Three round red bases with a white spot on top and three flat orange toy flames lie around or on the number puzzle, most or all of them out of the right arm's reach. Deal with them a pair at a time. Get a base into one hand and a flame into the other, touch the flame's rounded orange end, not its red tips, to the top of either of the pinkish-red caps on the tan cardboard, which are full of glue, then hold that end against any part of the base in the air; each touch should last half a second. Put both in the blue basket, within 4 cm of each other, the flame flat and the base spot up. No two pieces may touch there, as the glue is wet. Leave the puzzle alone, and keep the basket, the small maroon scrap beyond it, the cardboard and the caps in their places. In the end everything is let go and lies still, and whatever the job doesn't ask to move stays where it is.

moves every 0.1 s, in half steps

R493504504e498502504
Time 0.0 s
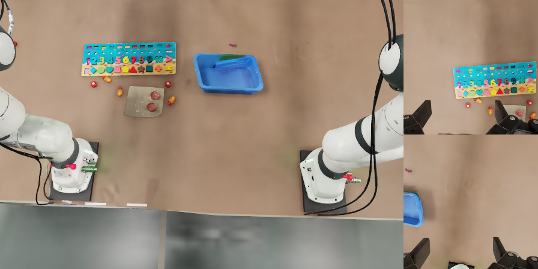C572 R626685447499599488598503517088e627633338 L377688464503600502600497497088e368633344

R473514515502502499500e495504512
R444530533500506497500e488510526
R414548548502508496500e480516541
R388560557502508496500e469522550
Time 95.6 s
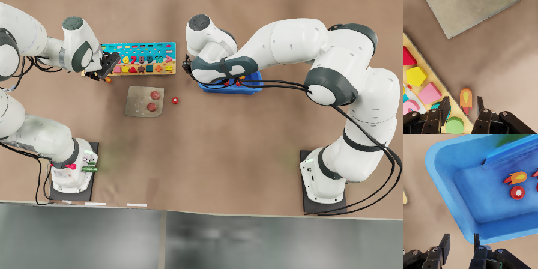C572 R494775401500600499596500472037e583650343 L392787413500600500447500415042e372632341

R382526446502526499500e433554499
R396524444502524499500e441552493
R416522449499520498500e450546491
R438516461500516497500e464536492
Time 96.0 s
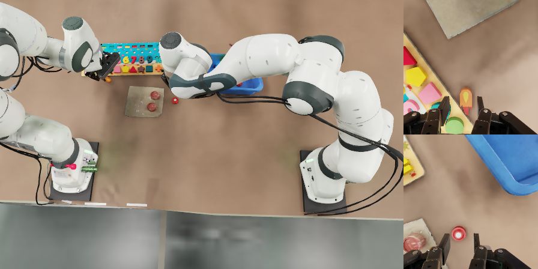C572 R473781389500600499590500457037e572660342 L392787413500600500447500415042e372632341

R463508479502510499500e479522494
R488500495e493506498
hold
R504498502
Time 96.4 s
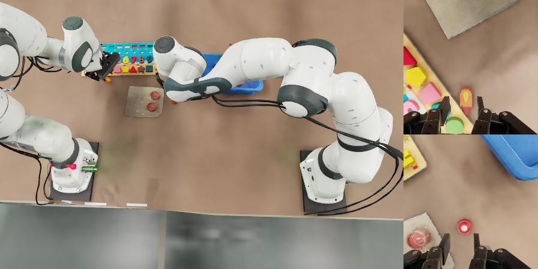C572 R470782387500600499589500454037e569662342 L392787413500600500447500415042e372632341

hold
hold
hold
hold
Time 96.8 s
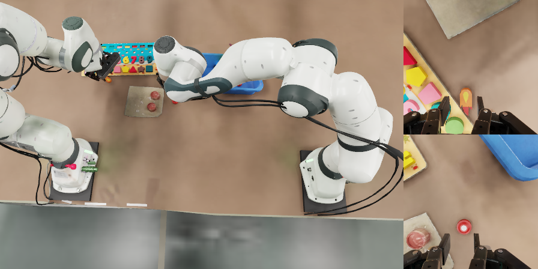C572 R470781387500600500589500454037e569662342 L392787413500600500447500415042e372632342

hold
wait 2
R500524500500500500511 L499524498500500500486
R499548498500500500511 L500548497500498500486
R494564500500500500507 L500552497502498499489
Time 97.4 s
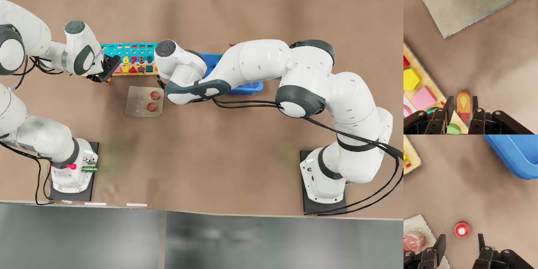C572 R471788387501600500589499454049e568664342 L392793412500600499448499415028e373634346

R493556501 L501532502
R494528502 L501508502
R497520503 L500506500
R498522501 L500510500
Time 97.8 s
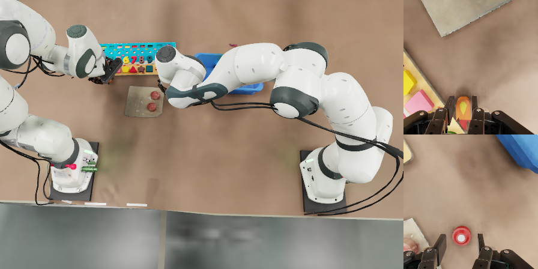C572 R470794387500600499589499454048e566668343 L392796412500600500448500415028e374636351

R498524501 L500510500
R497518503 L500506500
R498506504500500500460 L500500500500500500472
R498506504500500500460 L500500500500500500473
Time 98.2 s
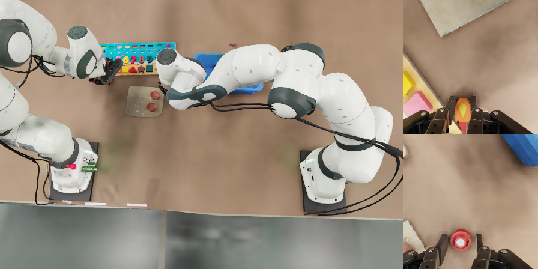C572 R470797387500600500589499454044e565670344 L392797412500600500448500415025e375636352

R498506501500500500460 L500500500500500500475
R497504503500500500467 L500500500500500500479
R498502501500500500472 L501498492500500500479
R498502501500500500472 L501498486500500500479
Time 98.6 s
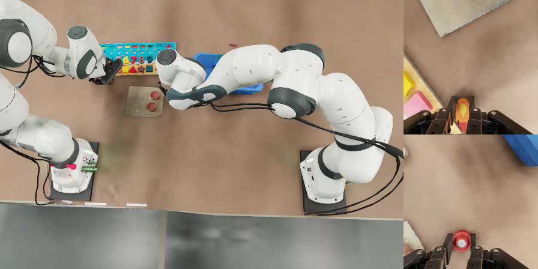C572 R470797387500600500589499454029e565670344 L392797412500600500448500415021e375636352

R498502501500500500472 L500496482
L500498482
L501498483
L503500485
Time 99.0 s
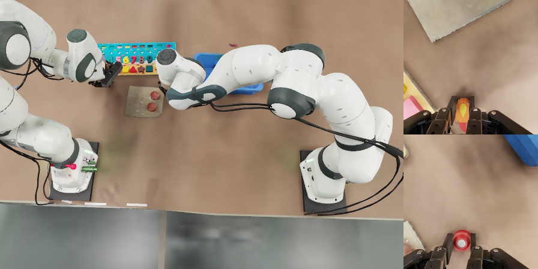C572 R470797387500600500589500454029e565670344 L392797408500600500448500415021e375635351

L502498487
L502498493
hold
hold
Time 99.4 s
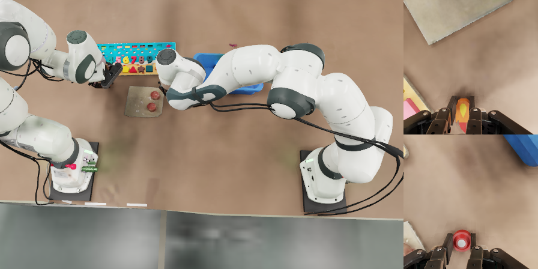C572 R470797387500600500589500454029e565670344 L392797407500600500448500415021e375635350

hold
R500486500 L500498500500500500514
R500472500 L499500498500500500511
R508444503493502504490 L499500498500500500511
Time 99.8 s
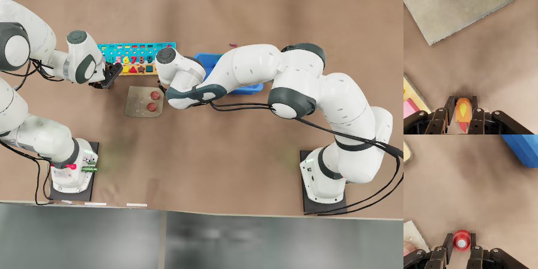C572 R470794387500600499589500453029e566669344 L392797407500600500448500415030e375635350

R517428504487504509490
R521434506485504510490
R532448509485506510490 L490500506
R538454510484506512490 L481500514
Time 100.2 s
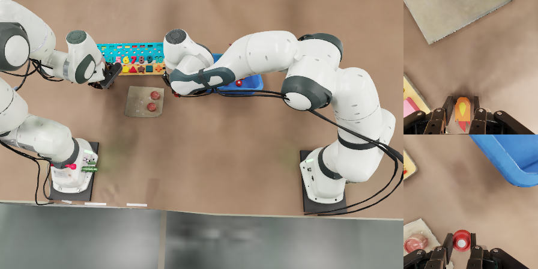C572 R474782390493599489586501449029e573661346 L391797408500600500448500415032e374635350

R536460514487504509490 L479502515
R536468514487504509490 L484502512
R532478507484506512490 L487504509
R544478517479508515490 L488502508
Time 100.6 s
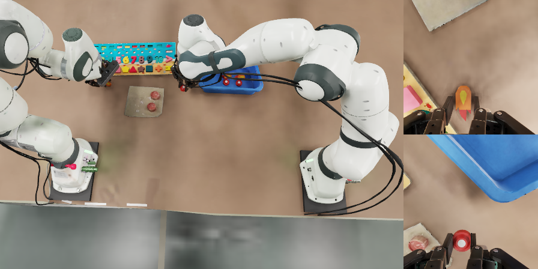C572 R482777394485597479583501445029e581656350 L388797410500600500448501415032e373635350

R548474522479508515490 L491504505
R543478513479506515490 L498502501498502501468
R540480513481506514490 L500502503498502501468
R546478516481508514490 L498502501498500501471
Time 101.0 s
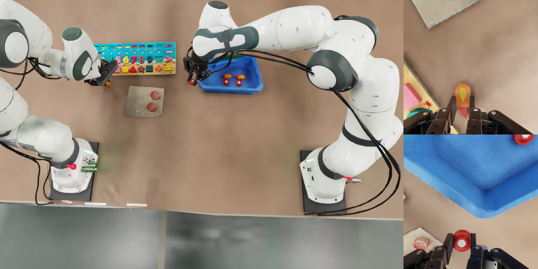C572 R491773399473590467580501439029e589652354 L388797410500600500447500415021e373635351

R544476517481508514490 L498502501500500500479
R543478516481506514490 L500488500500500500479
R543478516481506514490 L500472500500500500479
R540478516482506516490 L506446495494490508490
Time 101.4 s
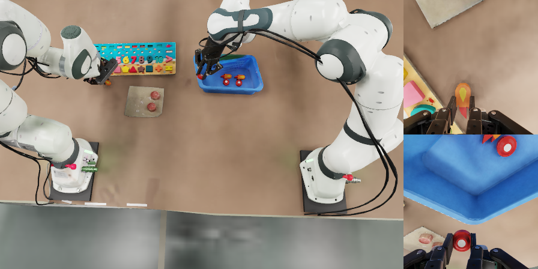C572 R500770403462582456576500435029e596651358 L388793410499600499449499414021e373634348

R540480516482506516490 L512430487486480517490
R525484507488504510490 L513446491490484516490
R507490499 L522456489492488512490
R493496492 L529464475492486509490
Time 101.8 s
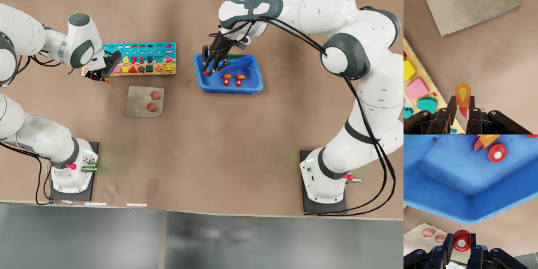C572 R505768405457576452574500433029e600651360 L391783408490599492460488409021e371631338

R495496494 L540450473492486512490
R502496499 L527462485495492510490
R502496499 L514478488
R502496496 L513480491
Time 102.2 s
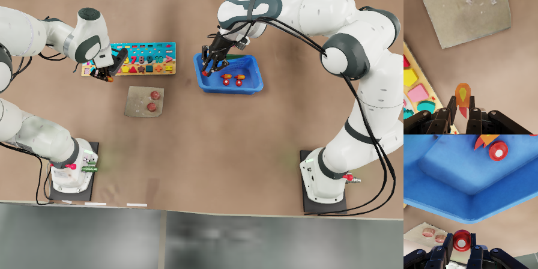C572 R504768405457576452574500433029e600651360 L397776405486598488465484408021e371630332

R502496496 L521472487
L518474487
L511484491
L509488492
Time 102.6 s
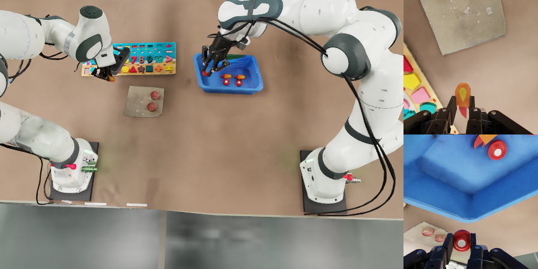C572 R505768405457576452574500433029e600651360 L400772403486598488465484408021e371630328

L512488492
L512486492
L508486493
L508486493
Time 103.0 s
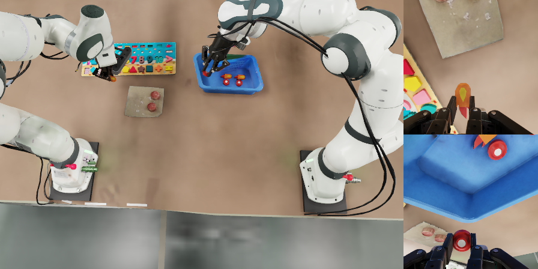C572 R505768405457576452574500433029e600651360 L402770402486598488465484408021e370629326

L506492495
L503498497
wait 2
L503500497e500500500
L515504493500496503490e504500507
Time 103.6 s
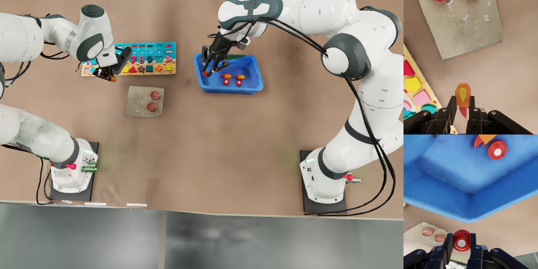C572 R505768405457576452574500433029e600651360 L402770401485598488465484408021e370629326

L531510487500492506490e510502518
L547514484499492511490e521504530
L552516481500490516490e527506537
L561520476503488519490e534508537
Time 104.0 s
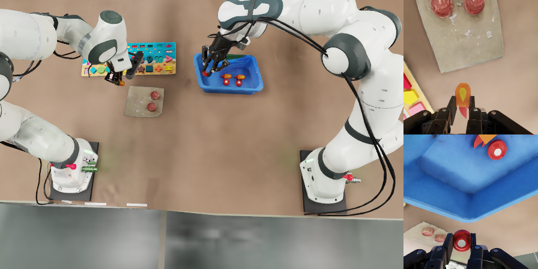C572 R505768405457576452574500433029e600651360 L412773397478597487474481405021e375630331

L566524469506486519490e541510536
L563526466509486519490e547514533
L562526465511488522490e550516528
L561526460514488522490e557518520
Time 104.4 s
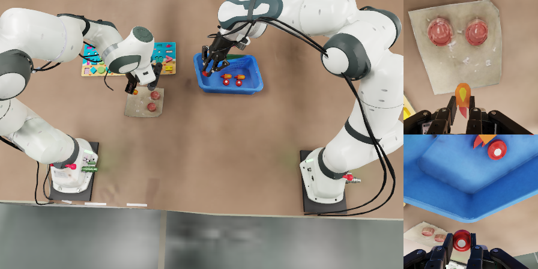C572 R505768405457576452574500433029e600651360 L426779389466593490486485402021e384633337

L559526462517488520490e560520514
L549524465517490517490e553518507
L539520472517492514490e545516503
L533516474516492513490e540516500
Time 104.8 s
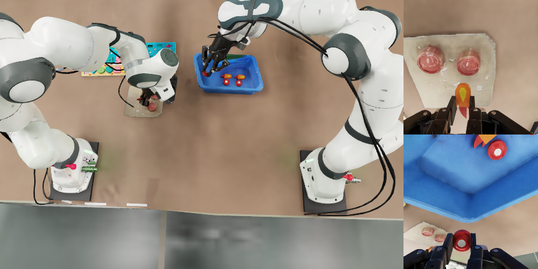C572 R505768405457576452574500433029e600651360 L436784381456590498494495400021e395637339

L526512481512494508490e531512497
L512506492507498505490e517506498
Le504502499
hold
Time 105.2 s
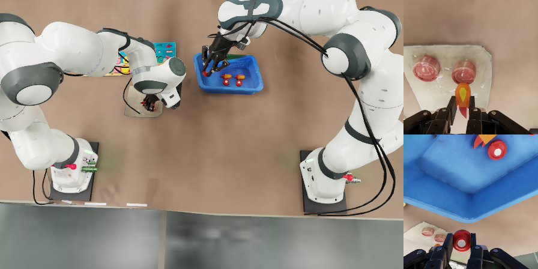C572 R505768405457576452574500433029e600651360 L439786378453588501496499400021e399638339

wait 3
L501504502
L503510500
L504514499
L503512500
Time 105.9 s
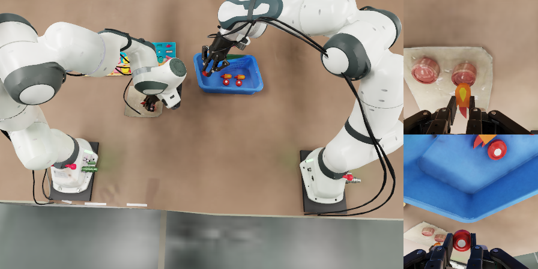C572 R505768405457576452574500433029e600651360 L439787379453588501496499400021e400639339

L503508500
L503506500
L503508500
L503510500
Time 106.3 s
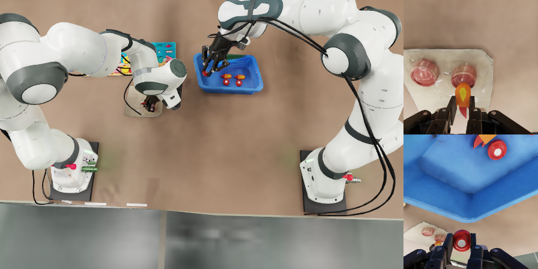C572 R505768405457576452574500433029e600651360 L439788379453588502496499400021e400639340

L501510502
L500510500
L500500500
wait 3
L500502500
L500504500
L500504500
L500504500
L500504500
L500504500
L500504500
L500504500
hold
hold
L520476504503492495490
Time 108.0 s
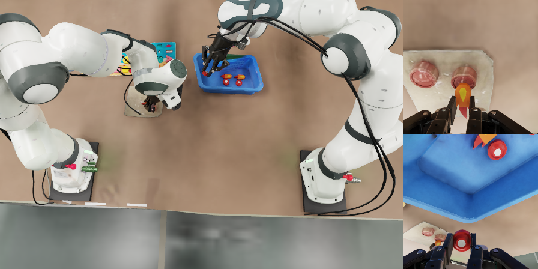C572 R505768405457576452574500433029e600651360 L439789379453588502497500400021e400639340

L541448507505484488490
L560432511506478482490
L564440510506476482490
L564458510507474481490
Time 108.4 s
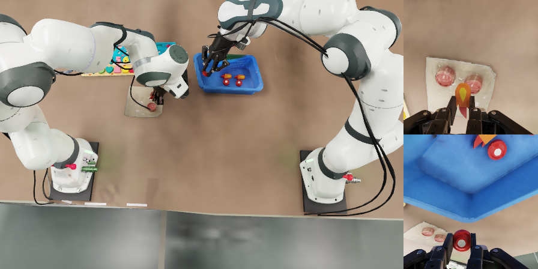C572 R505768405457576452574500433029e600651360 L452777382465594500514505401021e395636337

L560462509507474481490
L551466507507474478490
L544472505507474478490
L542480506507474478490
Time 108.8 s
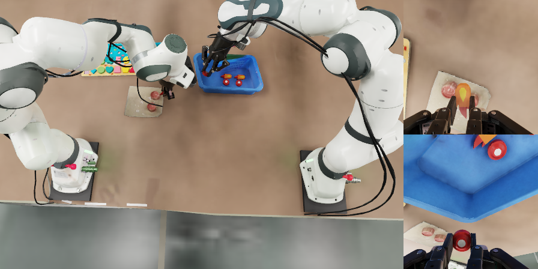C572 R505768405457576452574500433029e600651360 L463770384481598501534508406021e392635335

L542480506507474481490
L546484508509474479490
L548488506509474479490
L549496505507474478490
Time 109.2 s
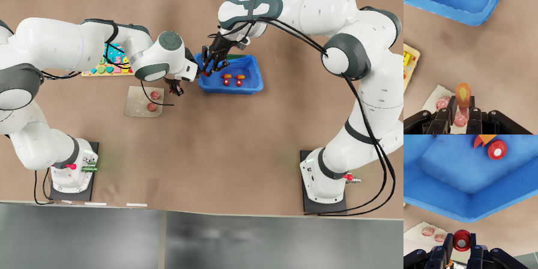C572 R505768405457576452574500433029e600651360 L472767386495600506553507416021e391634334

L548498506507474478490
L549500511509474479490
L550502509509474479490
L552502511508478482490
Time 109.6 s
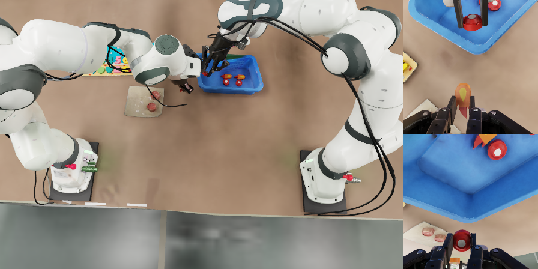C572 R505768405457576452574500433029e600651360 L483767388509599512569502428021e392635335

L549502511507480483490
L543502513503488492490
L537500515
L530500516
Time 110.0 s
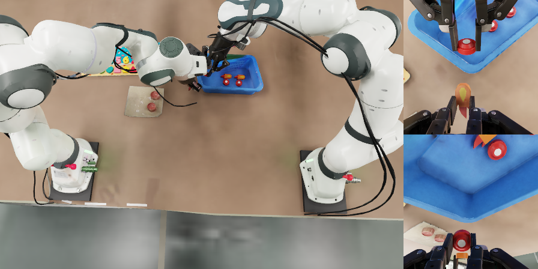C572 R505768405457576452574500433029e600651360 L491767391514598516574500433021e396637336

L515500508
L511500506
L511498509
L513498512
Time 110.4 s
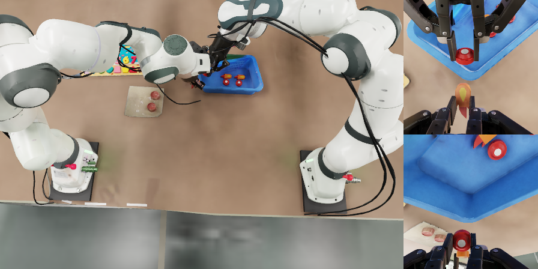C572 R505768405457576452574500433029e600651360 L493767393514598516574500433021e398638337

L512502511
L511500509
L512500511
L509500508
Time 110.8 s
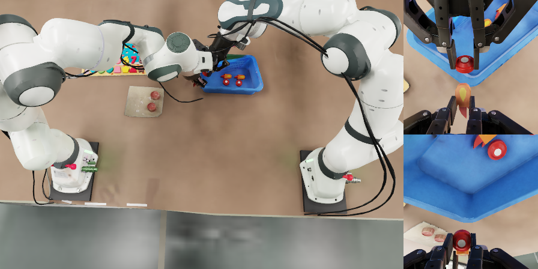C572 R505768405457576452574500433029e600651360 L495767395514598516574500433021e400639338

L505500503
hold
hold
hold
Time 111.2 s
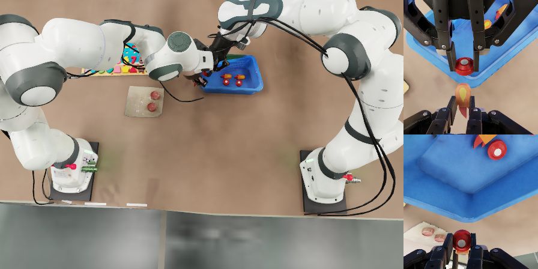C572 R505768405457576452574500433029e600651360 L496767395514598516574500433021e400639339

hold
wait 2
L504500502
L510498505
L511500506
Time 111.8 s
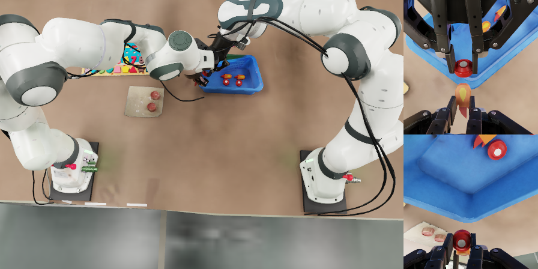C572 R505768405457576452574500433029e600651360 L497767396514598515574500433021e401639339

L508502506
L505502506
L507500508
L507502508
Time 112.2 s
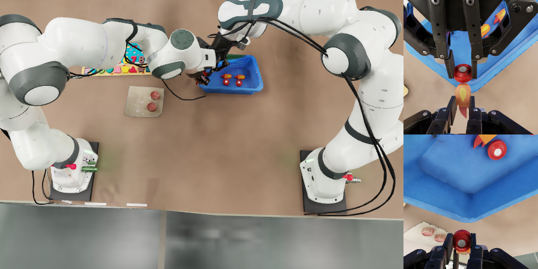C572 R505768405457576452574500433029e600651360 L498767397514598515574500433021e402640340

L505502506
L505502506
L507500508
L509500511
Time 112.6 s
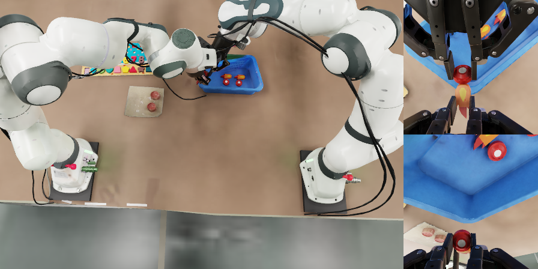C572 R505768405457576452574500433029e600651360 L499767398513598515574500433021e402641340

L510500512
R496500498 L500500500
R495500497 L500500500500500500490
R495498497
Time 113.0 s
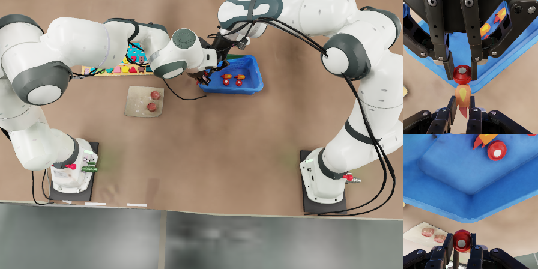C572 R505768405457576452574500433029e600651360 L498768397513598514574500433021e403641340

L504498505
L505498506
L505498506
L505500506
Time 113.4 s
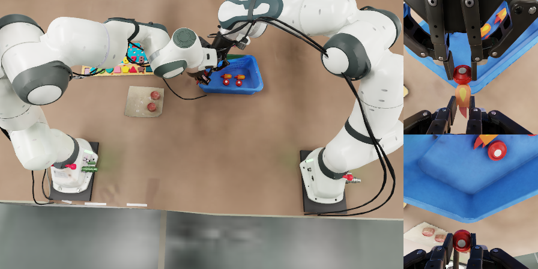C572 R505768405457576452574500433029e600651360 L498767398513598514574500433021e403641340

L504500505
L505500503
L505498503
L505498503
L505498503
L505498503
L505498503
R514500517 L500498500
R533500535 L496498495
R546502550 L502506506500510503490
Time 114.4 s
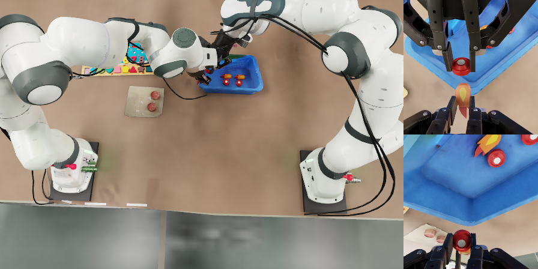C572 R508767409456576452574500432029e601652361 L499767398513598515573500432021e403641341

R547502552 L510512518498522504490
R538502550 L519514531497524505490
R536502551 L518516530495524507490
R537502555 L518512524495524507490
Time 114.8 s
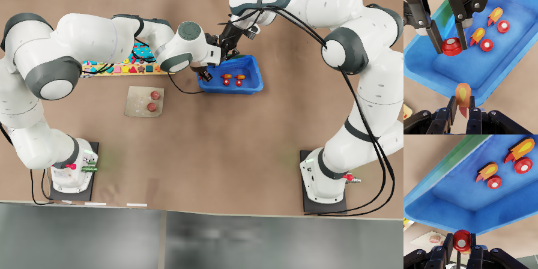C572 R516768419456576452574500432029e603654365 L502770404512599511560502420021e407645345

R534502555 L521512524497524505490
R531502555505494496490 L519514528497524505490
R531502555508490493490 L518516527495524507490
R531500558509486492490 L518516524495524507490
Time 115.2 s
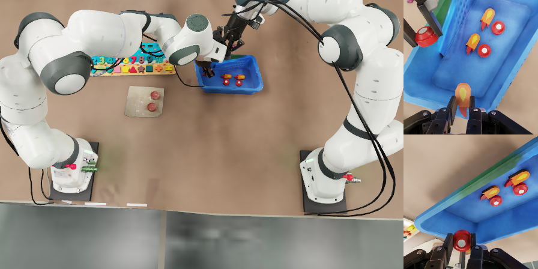C572 R522768430460578453577501436029e604659370 L506772410510599507544502410021e411650351

R531502558512484492490 L518518524498524507490
R530504559513482491490 L517522522498524507490
R528502557513482491490 L514526522498524507490
R530502559513482491490 L513528521497524505490
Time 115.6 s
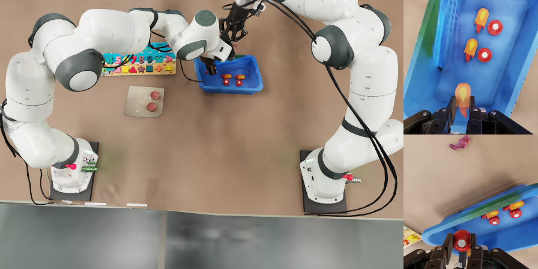C572 R527768442470584456584502446029e602665374 L510777414507600504527502404021e415657356

R534502561513482491490 L510530518497524505490
R533502559512482490490 L508534512498526507490
R530500559512482490490 L505536509498526507490
R530502559513482491490 L505536506497524505490
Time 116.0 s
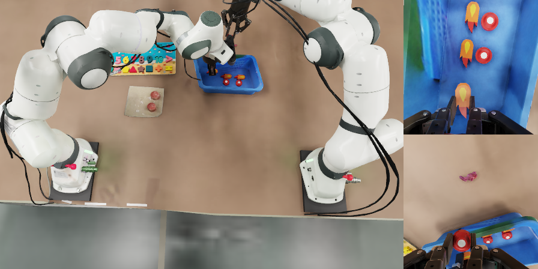C572 R532768453480590460591502458029e600672378 L512784417504600501508501400021e419663361

R533502559513482491490 L504536507495524507490
R526500546513482491490 L502536509498518507490
R520500535513482491490 L502536506500514506490
R514500522508490493490 L501532502500508503490
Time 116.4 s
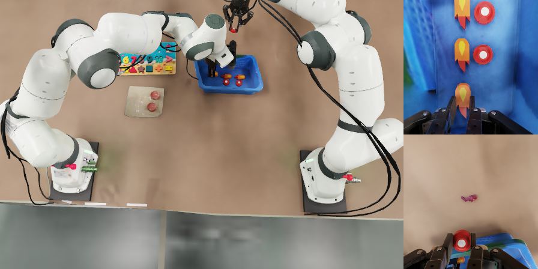C572 R536768461489593466595500470029e598678380 L513792418501600499496499400021e421670364

R513500521 L500528500
R514502519 L500520500
R512500516 L497516500
R509498511 L498508501501500502514
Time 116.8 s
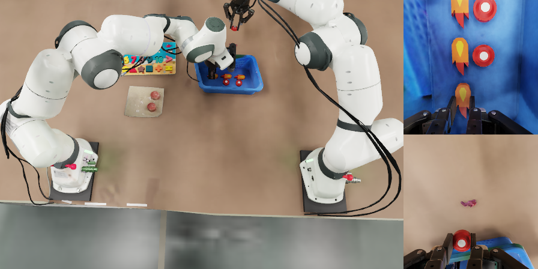C572 R537768464489593466595500470029e597681381 L513796418501600499495499400021e422672365

R509500511 L498506501501500502511
R509502508 L498504501501500502511
R508502506 L497504500
R507498505 L497488500
